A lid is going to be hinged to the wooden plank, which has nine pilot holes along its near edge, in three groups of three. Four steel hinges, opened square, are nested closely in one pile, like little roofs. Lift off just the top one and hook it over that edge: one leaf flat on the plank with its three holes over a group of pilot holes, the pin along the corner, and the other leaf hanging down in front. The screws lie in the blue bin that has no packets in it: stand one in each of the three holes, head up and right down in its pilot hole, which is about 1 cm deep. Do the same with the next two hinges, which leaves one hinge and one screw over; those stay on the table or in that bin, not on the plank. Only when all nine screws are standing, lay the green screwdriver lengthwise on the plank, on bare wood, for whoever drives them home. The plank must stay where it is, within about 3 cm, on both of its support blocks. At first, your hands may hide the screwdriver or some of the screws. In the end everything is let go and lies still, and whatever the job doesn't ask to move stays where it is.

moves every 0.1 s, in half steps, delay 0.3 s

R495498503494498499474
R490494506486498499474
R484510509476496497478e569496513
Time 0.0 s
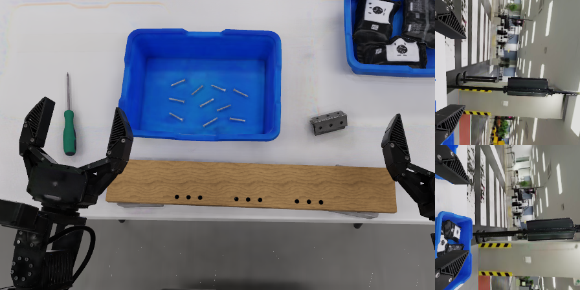C573 R571642311493504600600506507105e566633162 L450635316519490598598495481104e440635168

R475532511468492495490e590502528
R466546513465488492500
R470542516467492493500
R471540518467492493500e546532582
R469538518466492495500e540534597
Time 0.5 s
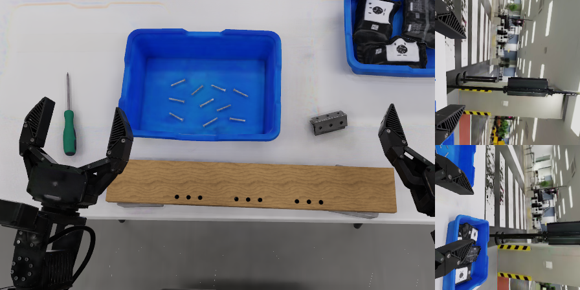C573 R567648312490526596599505509079e577633167 L450635316519490598598495481104e440635168

R473536519467492493500
R473536521467492493500
R474538523467494493500
R472538525469494493500e481522631
R468538524469494493500e529494627
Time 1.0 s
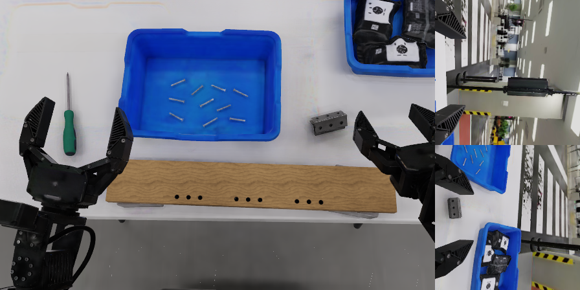C573 R560662314487558580599503514079e585641188 L450635316519490598598495481104e440635168

R477544522465494492500
R482556517459492489500e557462625
R482556517459492489500e539460621
R491538514471496492500e529466582
R493528513481496494500
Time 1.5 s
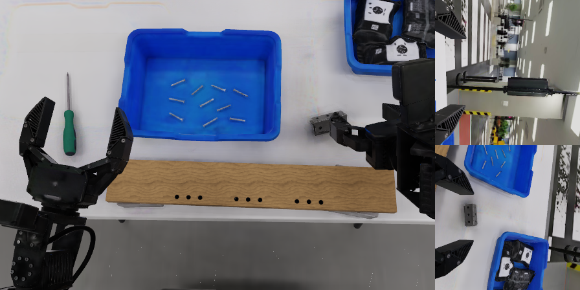C573 R553674317488579560598502518079e586644217 L450635316519490598598495481104e440635168

R494528509481496494500
R492526508483498494500e522468550
R494520507487498495500e528466541
R500514502491496496500
R499512504
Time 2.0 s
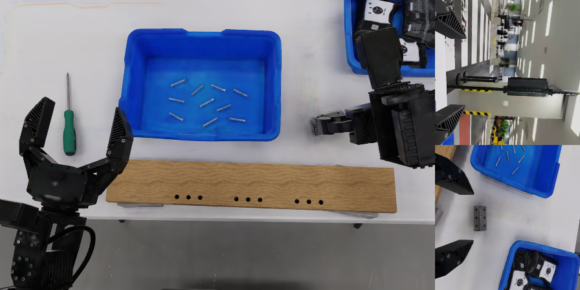C573 R550683320491591540598501521079e591637235 L450635316519490598598495481104e440635168

R501512506e520482511
R499514504e526478510
R505514505499500496500
R500512502
R498506502e513486507
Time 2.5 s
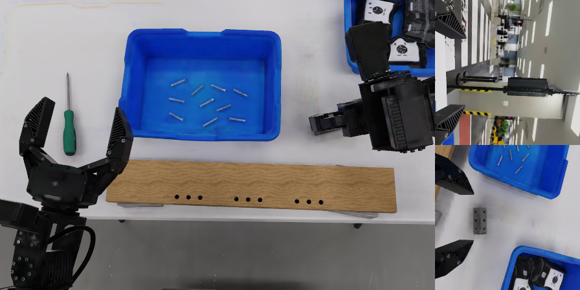C573 R549687321491594534598501522079e596632241 L450635316519490598598495481104e440635168

R498502502e515486505
hold
hold
hold
hold
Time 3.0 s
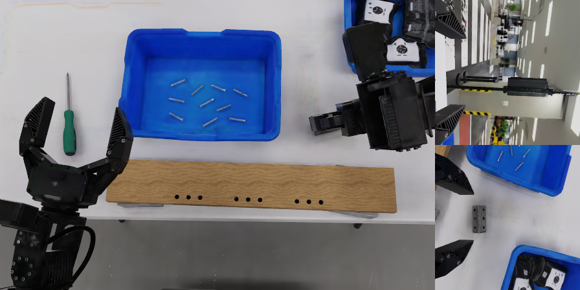C573 R549688322492594534598500522079e599629242 L450635316519490598598495481104e440635168

R501524506
R500542510500498500500
R499538504
R498532502e509490506
R497532503e510488508
R505528505
R501520504
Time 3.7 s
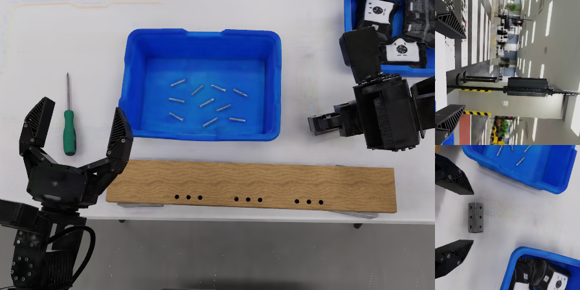C573 R549695324492594534597500523079e598629242 L450635316519490598598495481104e440635168

R499516504
R497516505
R497516505
R497510503
R496508501e503494507
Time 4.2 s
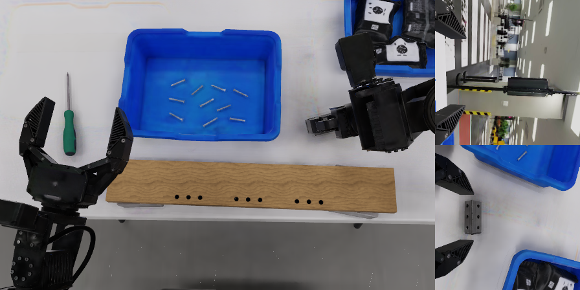C573 R550700325492594534597500523079e599628243 L450635316519490598598495481104e440635168

R495508503e503494507
R502506500498498500492
R502504500500498500492
R504502501500500498484
R502502500500500498484
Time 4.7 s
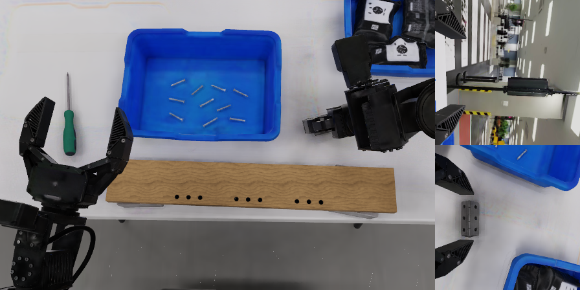C573 R549703326492594533597500523078e599628244 L450635316519490598598495481104e440635168

R498502498500500500484
R498502498500500500487
R498500498500500500492
R498500498500500500492
R498502500500500500492
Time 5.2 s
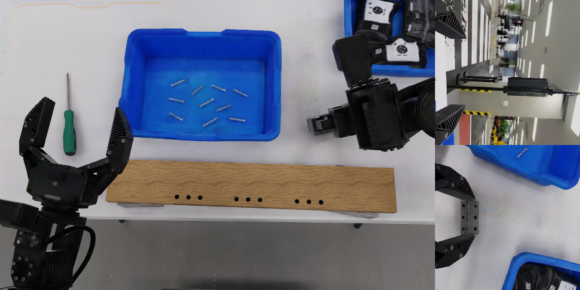C573 R549703326492594534597500524064e599627245 L450635316519490598598495481104e440635168

R498502500
R500500500
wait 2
R500488498
R501476496
R499456496504502501490
R503442495510504502490
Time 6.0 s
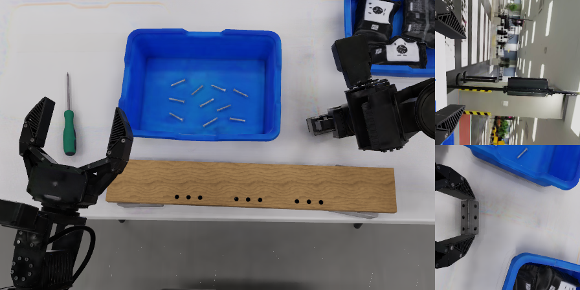C573 R549703326492594534597500524064e599627244 L450635316519490598598495481104e440635168

R496442479518506504490
R494448464521508505490
R486464444521506505490
R487472438523508505490
R486484431524508503490
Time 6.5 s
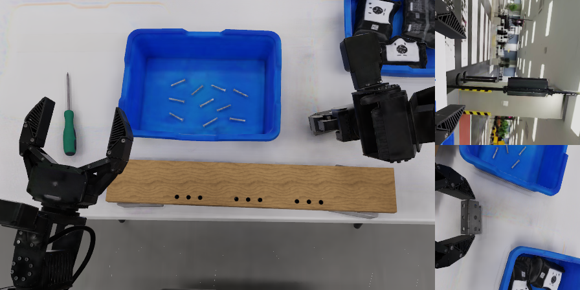C573 R548691322492590542598500520064e603628237 L450635316519490598598495481104e440635168

R485490429522508503490
R481494426521506505490
R481496426522506503490
R480502422520508502490
R474504421520508504490
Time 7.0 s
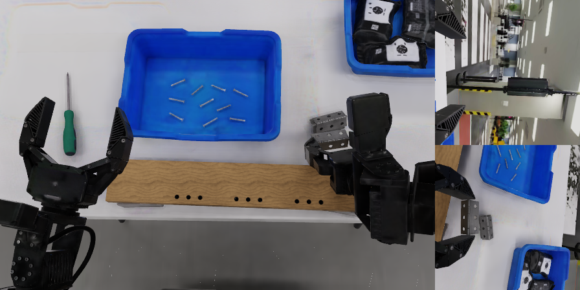C573 R544685308493579561599500512064e610629215 L450635316519490598598495481104e440635168

R476508421520506502490
R476510421518506502490
R476512421518506502490
R476514423520508502490e470496424
R477522427518508502490e464500431
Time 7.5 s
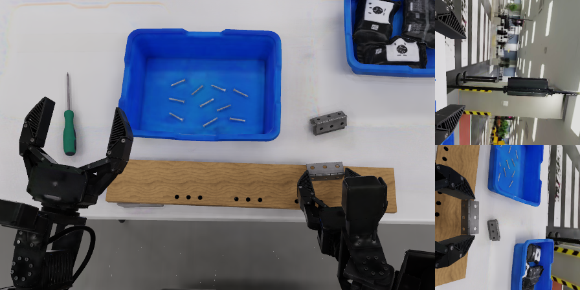C573 R541684292497563578600499504064e610627193 L450635316519490598598495481104e440635168

R479526436512506503490
R486520454510504500490
R490520471510504500490
R491524484510504500490
R494522490508502500490
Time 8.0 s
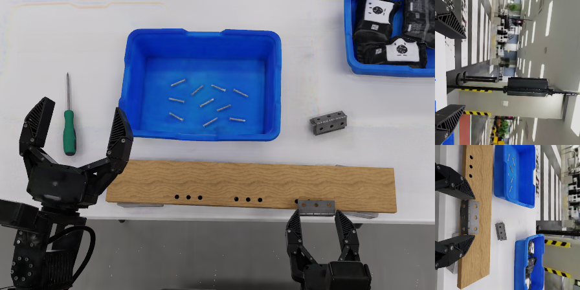C573 R536687276502548587600500498064e603627178 L450635316519490598598495481104e440635168

R495518493506502499490
R497510497
R497508503
R500506508504502501490
R500510510
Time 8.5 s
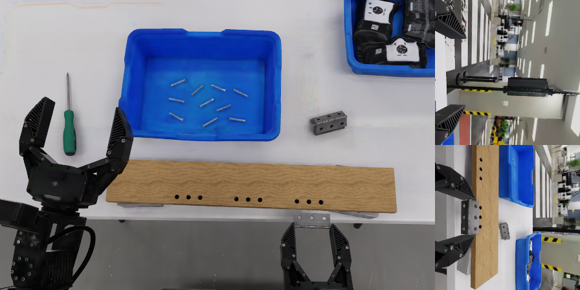C573 R534692272505542591600500495064e598629175 L450635316519490598598495481104e440635168

R500508510
R500502508
R501498506
R499498506
R499496506
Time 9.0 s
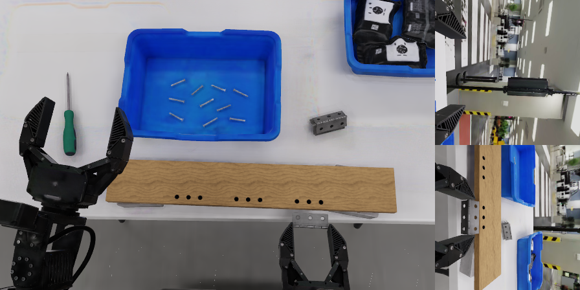C573 R534695273505541591600500494064e596630175 L450635316519490598598495481104e440635168

R499496504
hold
hold
hold
hold
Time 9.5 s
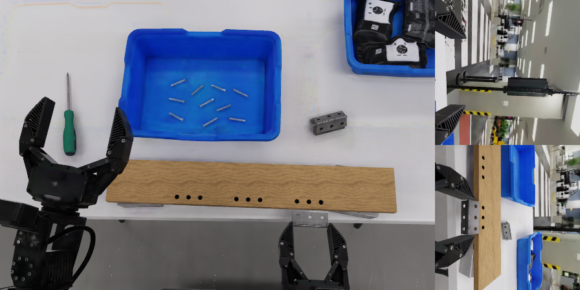C573 R534695274505541591600500494064e596631176 L450635316519490598598495481104e440635168

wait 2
R501502513494500499490
R502504521490500500490
R503498523494500501490
R504500519
R505504515496498499490
R505504513
R503502515
R503504513
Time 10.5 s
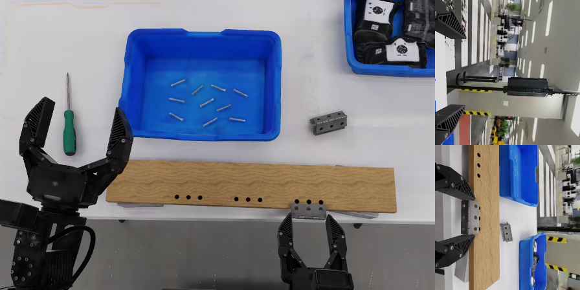C573 R534695277505546589600501494064e597631178 L450635316519490598598495481104e440635168

R504506511
R503506507
R501504504
R501504504
R501504504
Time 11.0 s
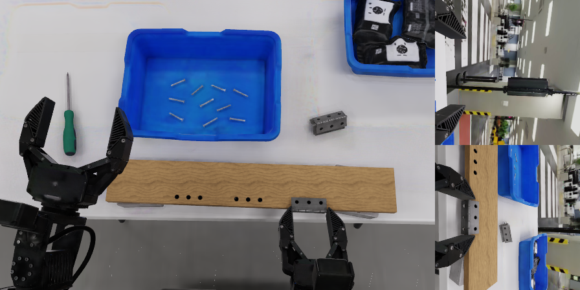C573 R534696280504546588600500495064e597632179 L450635316519490598598495481104e440635168

R503504503
R504502501
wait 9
R502502500500500500517
R500502500500500500517
R500500498500500500514
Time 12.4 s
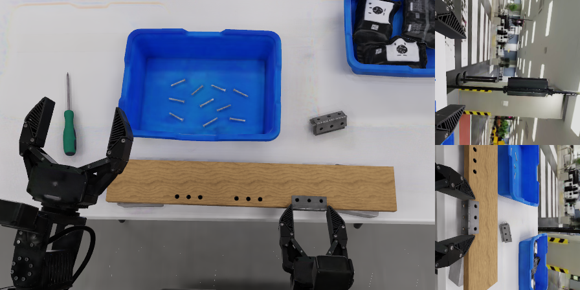C573 R535696281505547588600500495064e597632180 L450635316519490598598495481104e440635168

R498500500500500500506
hold
hold
hold
hold
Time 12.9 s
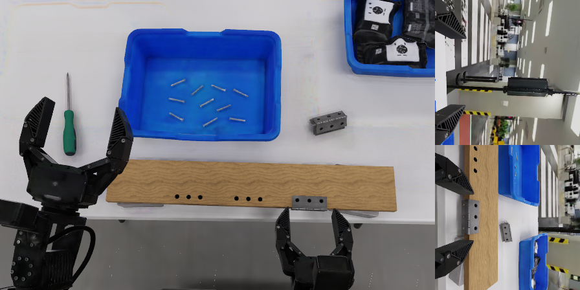C573 R535696281505547588600500495080e597632179 L450635316519490598598495481104e440635168

R498494489
R498490481
R502486474498488500500
R506486473498478500500
R517490477496468499500
R524492485496464499500
R532490493497464497500
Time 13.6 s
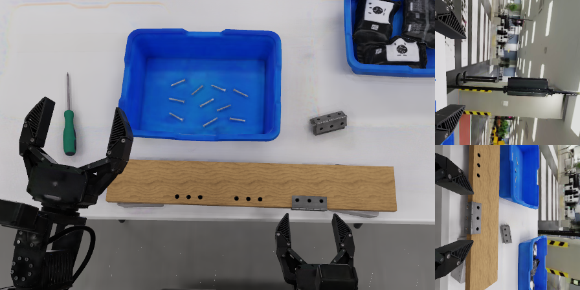C573 R535694277500547588600500500080e601629179 L450635316519490598598495481104e440635168

R532492493497464497500
R532492495497462497500
R532494495497462497500
R531492497497464497500
R534496495497464495500
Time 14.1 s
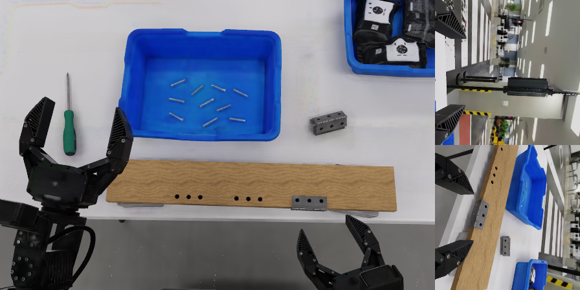C573 R540693274472550582595501532080e620613188 L450635316519490598598495481104e440635168

R535496498497464495500
R534496501499464494500
R523496505501478496500
R521498505499482496500
R516496500498478498500
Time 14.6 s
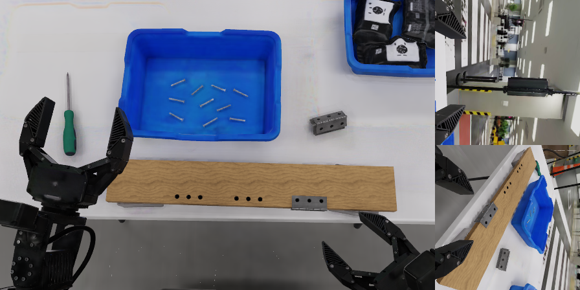C573 R546691271447554566579501562080e630596200 L450635316519490598598495481104e440635168

R523496505501478496500
R516498503500488498500
R513498505500490498500
R512496501498484498500
R520496504500482498500
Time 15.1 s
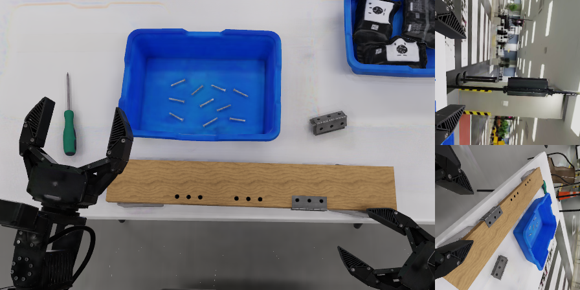C573 R551691271437556554566500575080e633589206 L450635316519490598598495481104e440635168

R519496506500482498500
R513500505500490498500
R507496508
hold
hold
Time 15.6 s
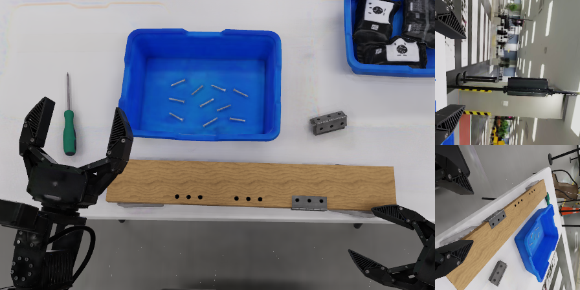C573 R554691270431557545555501583080e633586208 L450635316519490598598495481104e440635168

hold
L519508506500500500460
L536516512500500502460
L546530516498500502460e471510518
L546542516495500503460e456510521
L543544511478502505460
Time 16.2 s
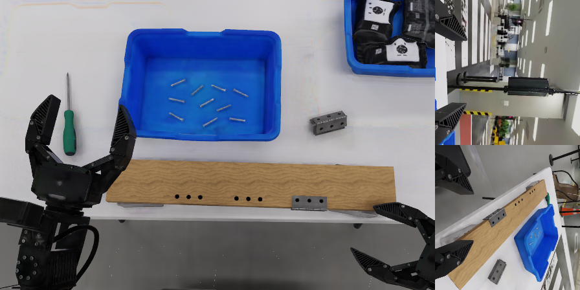C573 R554690271431557545555500584080e633586208 L452636316519490598598495480092e440636169

L533534509466498507460
L527516508465498509470e459504518
L527518508464498506483e451514538
L529514508465500509493
L529512508466498507500
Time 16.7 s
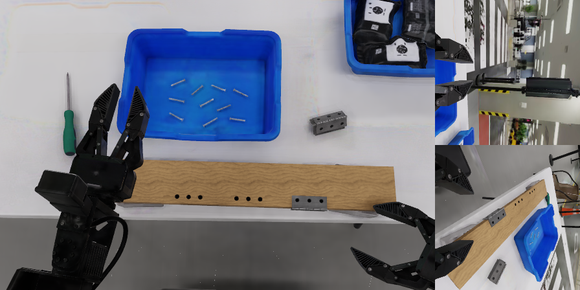C573 R554690271431557545554500584080e633586208 L461648320517510598599496483026e436638173

L526514510464496504500
L528514512464498504500e530546615
L528512514466498505500e545540631
L518512518468496507500
L523514515473494502500
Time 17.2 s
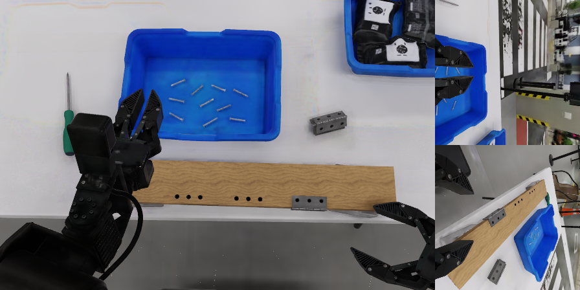C573 R554690271431557545554500584080e633586208 L468656320513546588599497487015e436645189

L512506513489496502500
L492506508
hold
hold
hold
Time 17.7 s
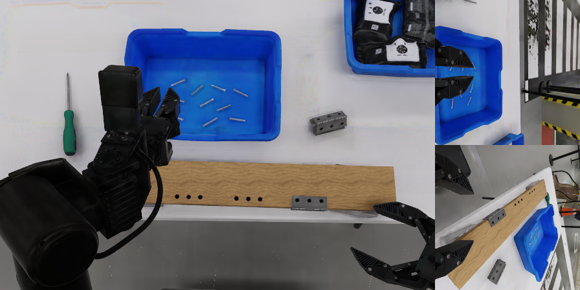C573 R554690271431557545554500584080e633586208 L472660323509564576600498490015e445651213

hold
L501512506499514506500
L501524513499528512500
L497530516500534516500e367478536
L501530515500536516500e364466542
L494532517498534518500
L501530515498534518500
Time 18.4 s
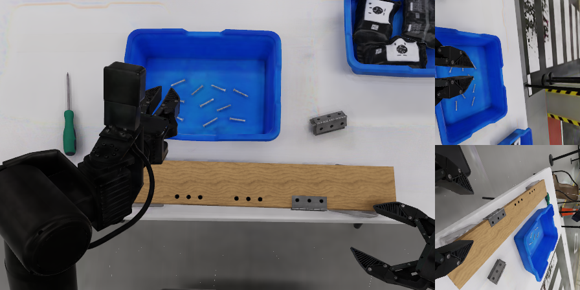C573 R554690271431557545554500584080e633586208 L473663324516565574597503477015e435649217

L501528515498534518500
L501530515496534518500e413432561
L499528516494532519500e430430567
L497530516493532521500
L500528516492532519500
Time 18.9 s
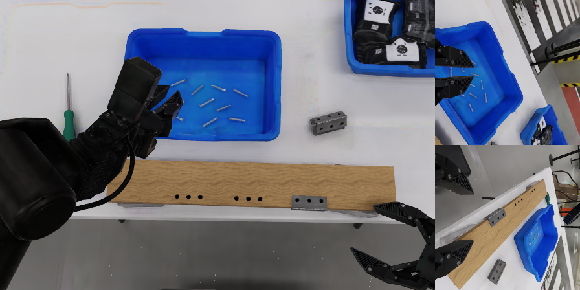C573 R554690271431557545554500584080e633586208 L474671328528569566584516448015e408638229

L499528516489530520500
L498526518491530521500
L499526516489530522500
L497528516489530522500
L496526518489530522500
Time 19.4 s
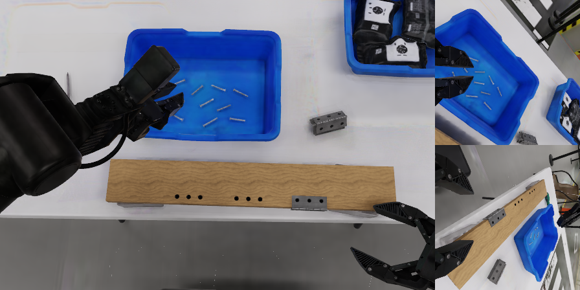C573 R554690271431557545554500584080e633586208 L474678331533579551561523425015e398623246

L495528515489528522500
L499526516489528522500
L501526515487530522500
L499526516487530522500
L494524517487528522500
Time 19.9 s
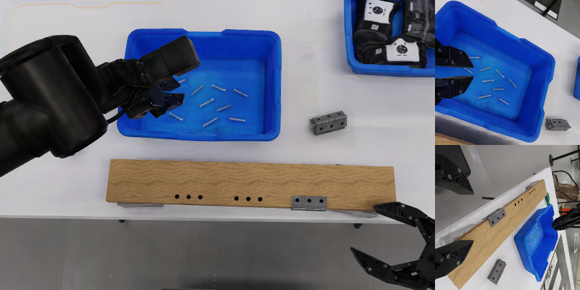C573 R554690271431557545554500584080e633586208 L474686334528590534534524409015e400611261

L495526515487528522500
L495526515487528522500
L495526513487528522500
L493526513487526520500
L494526511490522518500
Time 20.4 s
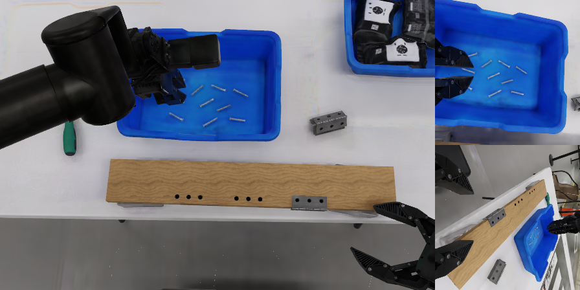C573 R554690271431557545554500584080e633586208 L474692338517597516504515401015e410603273

L492522508493516515500
L495518505494510509500
L495516503495506505500
L498516502495506505500
L498514502497506505500
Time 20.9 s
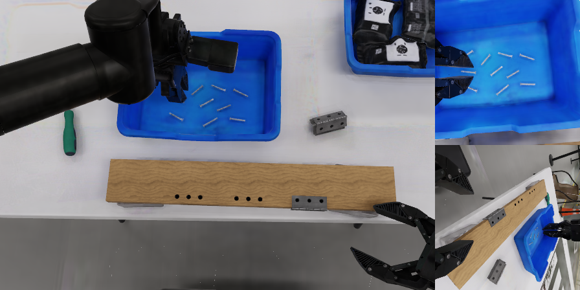C573 R554690271431557545554500584080e633586208 L474698340504600504483505402015e421600280

L498514502497506503500
L498512500497504503500
L498508500
L501504496
L499502496
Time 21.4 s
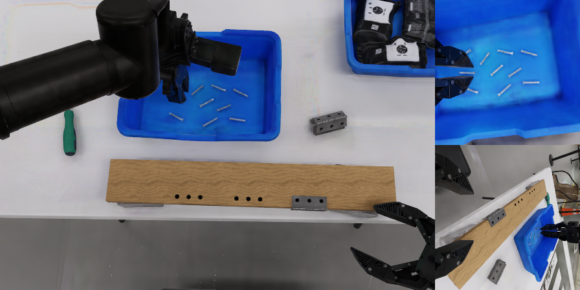C573 R554690271431557545554500584080e633586208 L473702341501600501478501403015e425601281

L499502496
L498502498
L498502498
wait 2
L498508498
L498514498
L498512500
L500512500500502500500
L500514500
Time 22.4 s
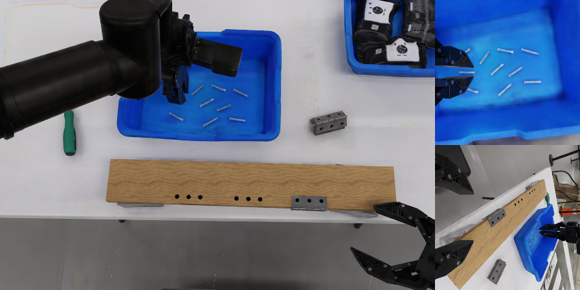C573 R554690271431557545554500584080e633586208 L473703340500600500477500403015e426601282

L500512500
L502510500
L502512502
L502512500
L500508500
